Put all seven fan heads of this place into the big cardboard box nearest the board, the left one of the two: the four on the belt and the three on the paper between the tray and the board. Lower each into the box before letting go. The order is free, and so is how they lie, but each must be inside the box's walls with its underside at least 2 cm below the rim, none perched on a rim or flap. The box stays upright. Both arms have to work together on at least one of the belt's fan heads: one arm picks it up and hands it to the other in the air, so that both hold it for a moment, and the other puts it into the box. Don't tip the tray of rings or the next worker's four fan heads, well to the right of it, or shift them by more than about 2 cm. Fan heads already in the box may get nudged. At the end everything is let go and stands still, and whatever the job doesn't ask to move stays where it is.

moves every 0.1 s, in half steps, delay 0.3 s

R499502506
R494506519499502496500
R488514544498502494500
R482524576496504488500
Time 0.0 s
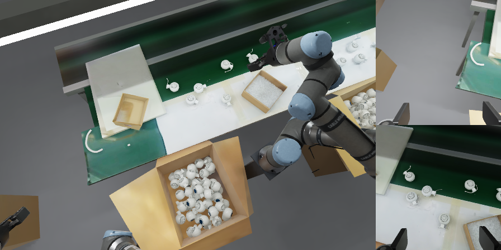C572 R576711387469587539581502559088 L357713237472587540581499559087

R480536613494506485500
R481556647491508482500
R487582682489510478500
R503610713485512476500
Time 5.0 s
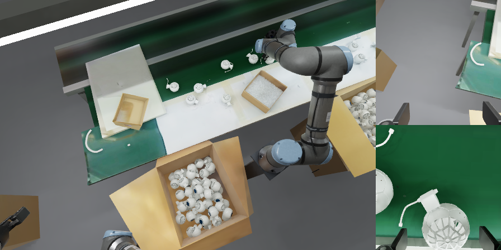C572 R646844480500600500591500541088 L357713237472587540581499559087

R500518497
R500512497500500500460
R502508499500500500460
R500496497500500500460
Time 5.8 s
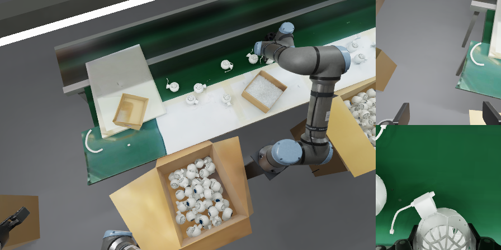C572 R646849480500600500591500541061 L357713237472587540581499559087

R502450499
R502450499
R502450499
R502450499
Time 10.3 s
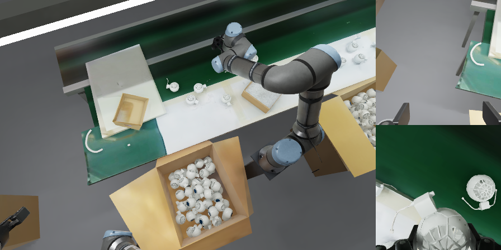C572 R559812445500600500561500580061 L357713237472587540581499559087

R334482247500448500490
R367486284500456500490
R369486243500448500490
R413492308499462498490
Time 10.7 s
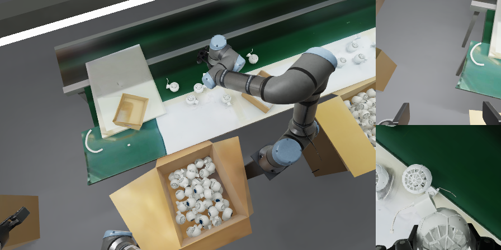C572 R539810424500600500546500589061 L357713237472587540581499559087

R415492268499454498490
R429494233500446500490
R446496280500456500490
R462498251500450500490
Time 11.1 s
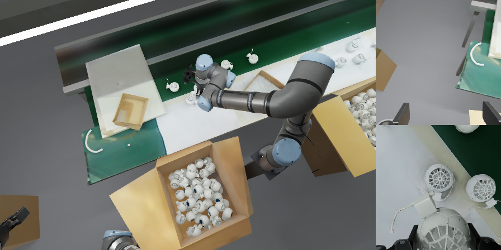C572 R523808396500600500528500596061 L357713237472587540581499559087

R483500239500446500490
R493502292500456500490
R511504279500452500490
R529508280500450500490
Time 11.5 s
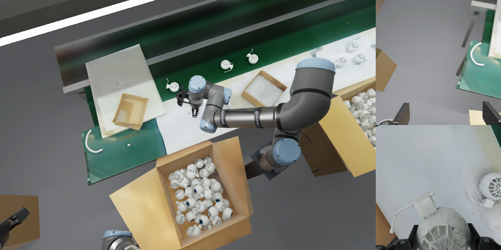C572 R516807367500600500508500600061 L357713237472587540581499559087

R546512272500446500490
R561514276500444500490
R573516295500446500490
R578518321500450500490
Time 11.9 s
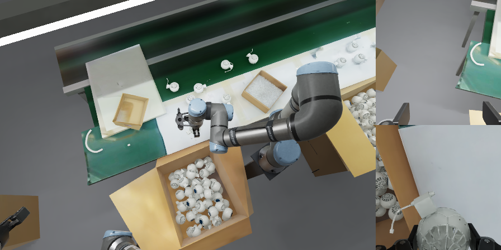C572 R516807340500600500487500599061 L357713237472587540581499559087

R577518349500456500490
R570516380500462500490
R558514408500470500490
R545512436500478500490
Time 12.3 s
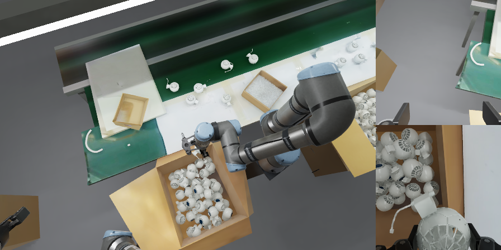C572 R523809314500600500465500594061 L357713237472587540581499559087

R530508460500486500490
R518506477500492500490
R510504487
R505502494
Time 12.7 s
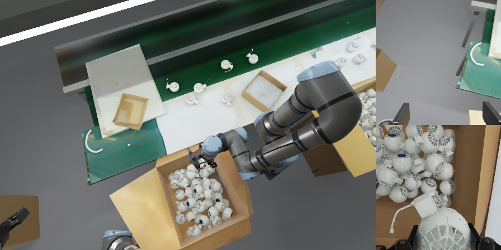C572 R530810302500600500453500588061 L357713237472587540581499559087

R503502498
hold
hold
hold
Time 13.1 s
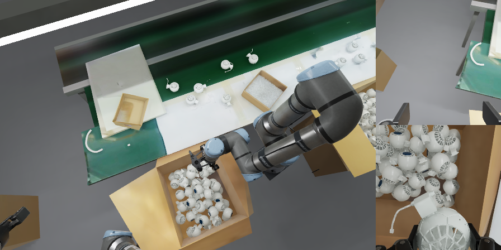C572 R532810300500600500451500587061 L357713237472587540581499559087

hold
R499506498
R492518496
R484540492
R475566486
R470594483
R467620480
R470644480
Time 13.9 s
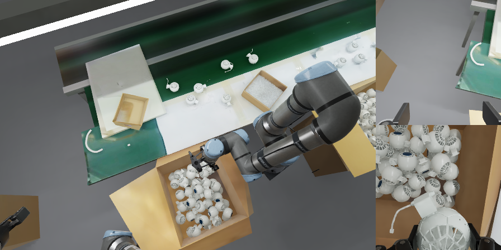C572 R531813299500600500451500587061 L357713237472587540581499559087

R477662482
R488676487
R501684494
R516686501
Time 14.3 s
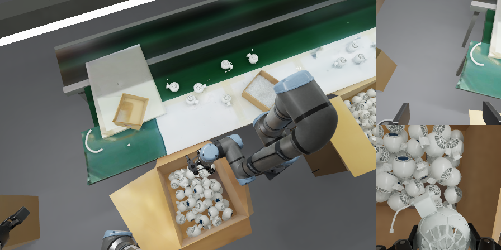C572 R527826297500600500451500587061 L357713237472587540581499559087

R530682507
R542672513
R552658519
R557640522
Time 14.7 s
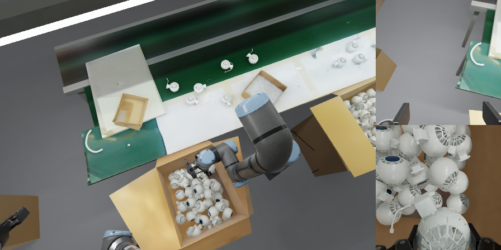C572 R526848296500600500451500587061 L357713237472587540581499559087

R557618522
R551594521
R539566515
R528542511
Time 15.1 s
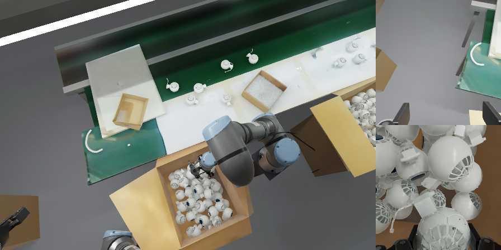C572 R532867298500600500451500587061 L357713237472587540581499559087

R518524507
R510512503
R504506502
R501504502
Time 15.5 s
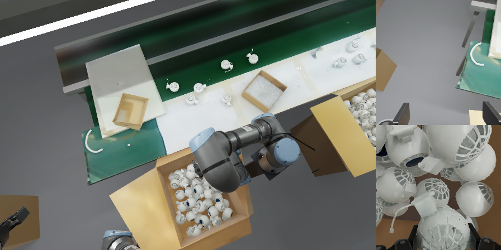C572 R537876300500600500451500587061 L357713237472587540581499559087

hold
hold
hold
hold
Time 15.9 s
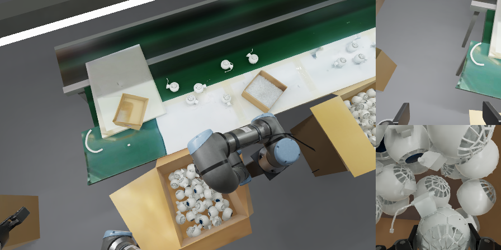C572 R538877300500600500451500587061 L357713237472587540581499559087

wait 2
R500498500502500499527
R500498500502500499527
R500496500500500500527
R499496498500500500527
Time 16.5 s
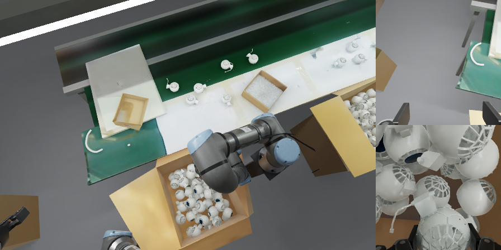C572 R538877300500600500451500587061 L357713237472587540581499559087

R499498498500500500526
R502498499500500500511
hold
hold
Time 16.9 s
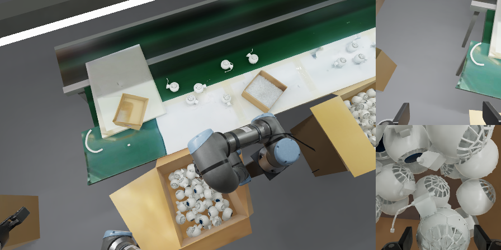C572 R537877300500600500451500587083 L357713237472587540581499559087

hold
hold
hold
hold
R497496500
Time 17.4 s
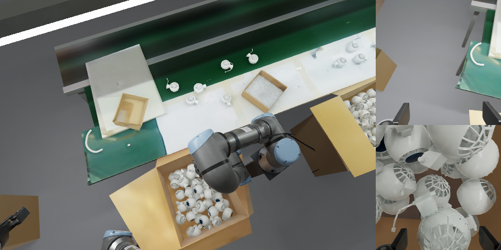C572 R538877300500600500451500587088 L357713237472587540581499559087

R489480496
R478452491
R468420487
R462388486
R462362486
R470340490
R481328494
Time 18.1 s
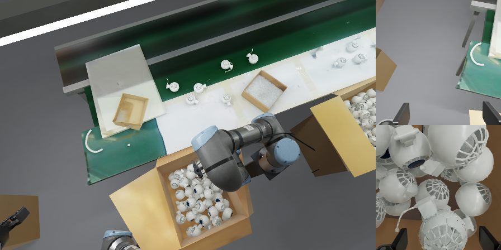C572 R535872299500600500451500587088 L357713237472587540581499559087

R494326502
R508332507
R517350512
R524374515
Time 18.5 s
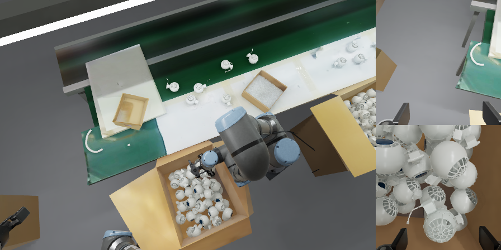C572 R531854297500600500451500587088 L357713237472587540581499559087

R522406513
R517440510
R510466507
R506482505
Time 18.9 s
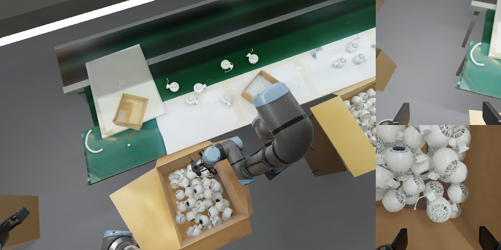C572 R532835298500600500451500587088 L357713237472587540581499559087

R502492503
R501496502
hold
hold
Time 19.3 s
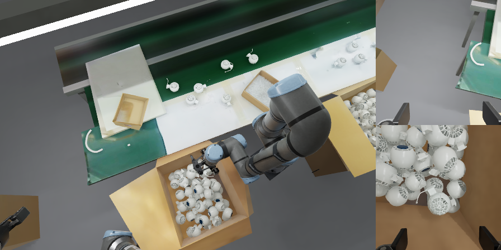C572 R534830299500600500451500587088 L357713237472587540581499559087

hold
hold
hold
R494500505
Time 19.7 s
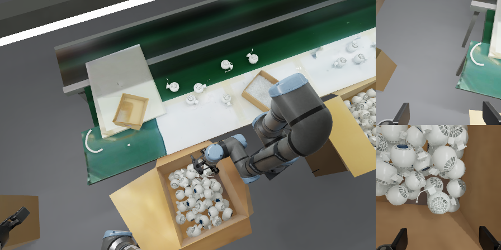C572 R534829299500600500451500587088 L357713237472587540581499559087

R479498518
R457498540500502500500
R433498571
R408498607500504500500
R391496648
R382498692500506500500
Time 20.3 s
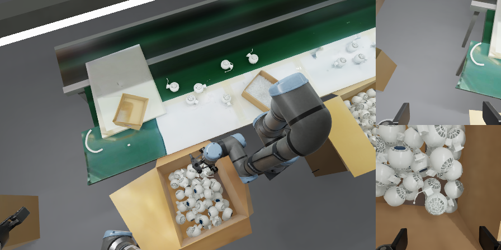C572 R532829301500600500451500587088 L357713237472587540581499559087

R382498739500506500500
R413500696
R427502728499506498500
R447504761
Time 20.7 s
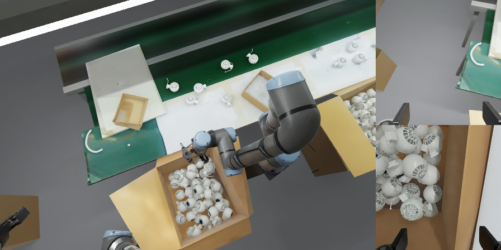C572 R519829317500600500452500588088 L357713237472587540581499559087

R463504713
R481506750500504500500
R506510776500506500500
R512508724
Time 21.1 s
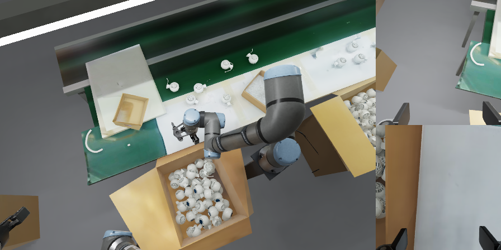C572 R509828344500600500454500589088 L357713237472587540581499559087

R534510747
R556512756
R550510703
R567512708500504500500
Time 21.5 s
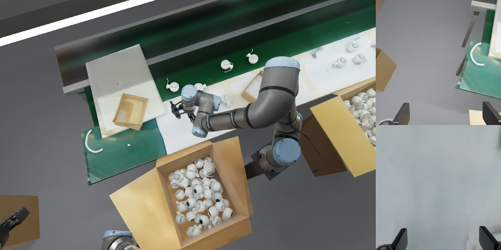C572 R507829374500600500456500590088 L357713237472587540581499559087

R576512693
R578512677
R567510642
R548508594
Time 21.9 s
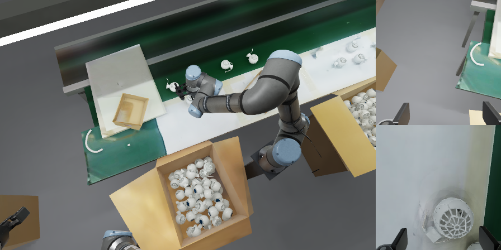C572 R513830401500600500457500590088 L357713237472587540581499559087

R529506555
R516504528
R507504512
R504504505
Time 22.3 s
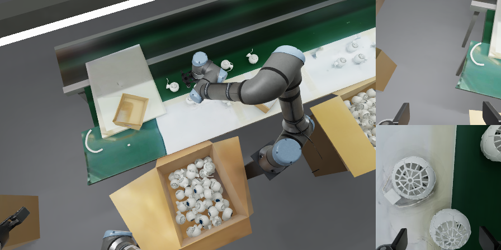C572 R521831419500600500458500591088 L357713237472587540581499559087

R501504502
R502504499
hold
hold
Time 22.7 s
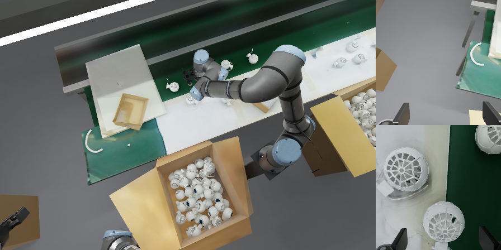C572 R522831422500600500458500591088 L357713237472587540581499559087

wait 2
R503512500
R505522504
R506532505
R506540505
R506544505
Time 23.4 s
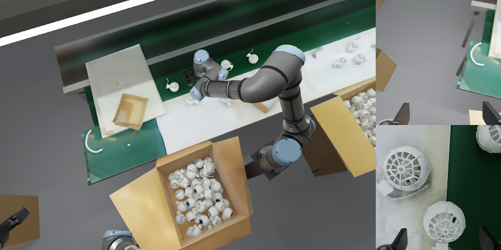C572 R523832422500600500458500591088 L357713237472587540581499559087

R502546503
R502546503
R501548502
R501538502
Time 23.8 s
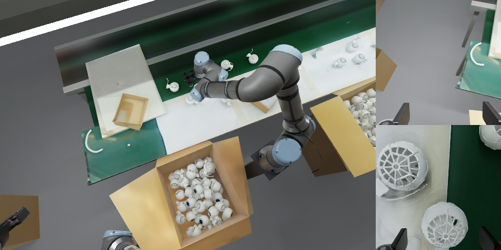C572 R523836422500600500458500591088 L357713237472587540581499559087

R501528502
R501520502500502500460
R500516500500502500460
R500512500500500500460
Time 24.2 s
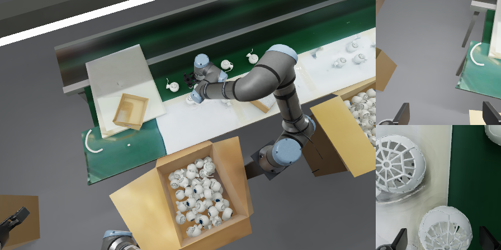C572 R524841422500600500458500591088 L357713237472587540581499559087

R500508500
R500504500500500500460
R500502500500500500460
R502484499500500500460
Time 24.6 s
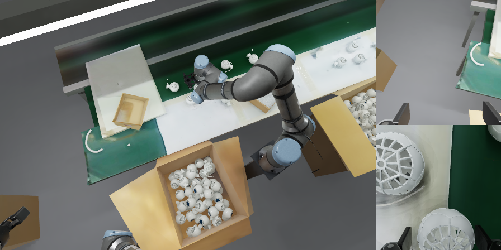C572 R524844422500600500459500591071 L357713237472587540581499559087

R502472499500500500460
R502462499
R498452501
R498450501
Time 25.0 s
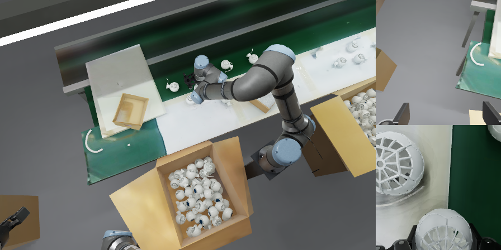C572 R524844422500600500459500591063 L357713237472587540581499559087

R498448501
R498446501
R497446502
R497446502
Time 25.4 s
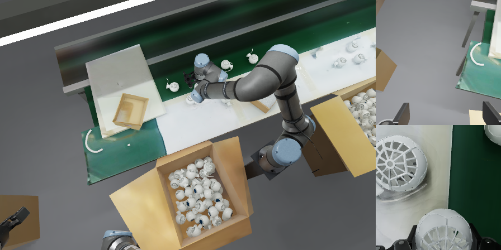C572 R524839422500600500459500591063 L357713237472587540581499559087

R497446502
R497446502
R498444501
R498452501
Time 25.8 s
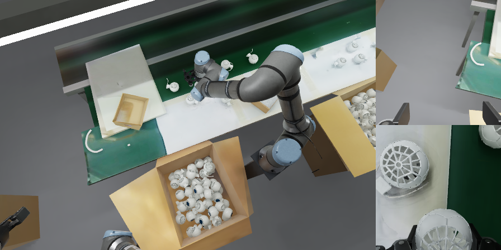C572 R524833422500600500459500591063 L357713237472587540581499559087

R498458501
R498470501
R497480502
R497486502
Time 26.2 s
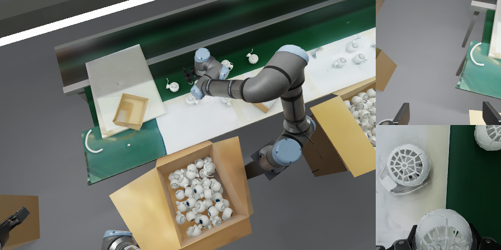C572 R524828422500600500459500591063 L357713237472587540581499559087

R497490502
R497492502
R498494501
R498494501
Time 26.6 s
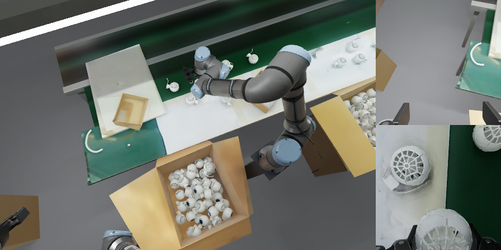C572 R524825422500600500459500591063 L357713237472587540581499559087

R498496501
hold
hold
hold
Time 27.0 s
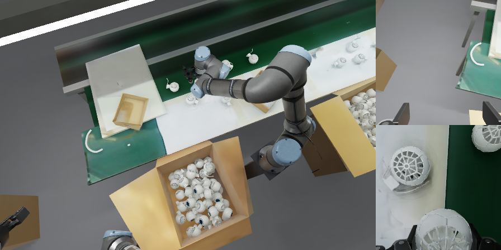C572 R524825422500600500459500591063 L357713237472587540581499559087

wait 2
R494500489499498498490
R475500461499490498490
R450498417499476498490
R422496361500460500490
R403496302500444500490
R392494248500430500490
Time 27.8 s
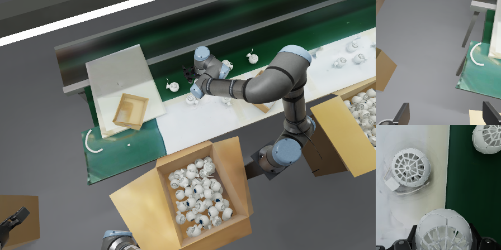C572 R523824421500600500457500590063 L357713237472587540581499559087

R416496290500442500490
R424496257500434500490
R439496227500426500490
R457496277500440500490
